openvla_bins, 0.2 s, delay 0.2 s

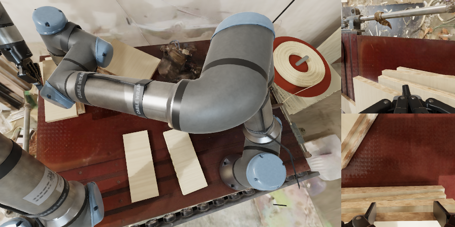R -394 -124 685, -28 38 88, 28 91 -30, 88. L -519 -105 644, 12 80 59, -30 -54 79, 0. Camera 747, 11 -34 -93

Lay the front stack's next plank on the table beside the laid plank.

133 135 125 128 130 128 255 133 136 125 128 128 129 0
